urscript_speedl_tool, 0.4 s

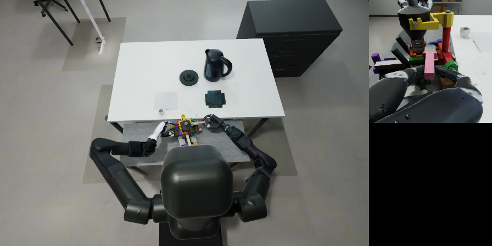R 104 1024 450, -96 26 -11, -11 1 99, 12, tips 0 103 165, -2 139 179, -10 98 117, -31 99 119, -48 100 120. L -84 983 393, 85 51 11, -12 -2 99, 37, tips -7 109 158, -6 170 168, 8 110 110, 33 113 109, 41 114 111. Camera 1092, -1 92 40, 100 2 0

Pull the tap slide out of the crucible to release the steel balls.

speedl(in_tool([-0.016, 0.025, -0.039, -0.40, -0.02, 0.12]), a=5) # right
rq_move(255) # right
set_thumb([0.000, 0.000, 0.000]) # right
set_index([0.000, 0.000, 0.000]) # right
set_middle([0.000, 0.000, 0.000]) # right
set_ring([0.000, 0.000, 0.000]) # right
set_little([0.000, 0.000, 0.000]) # right
speedl(in_tool([0.046, -0.030, -0.118, -0.32, -0.18, 0.08]), a=5) # left
rq_move(110) # left
set_thumb([0.000, -0.005, 0.001]) # left
set_index([0.000, 0.009, 0.000]) # left
set_middle([0.000, 0.000, 0.000]) # left
set_ring([0.000, 0.000, 0.000]) # left
set_little([0.000, 0.000, 0.000]) # left
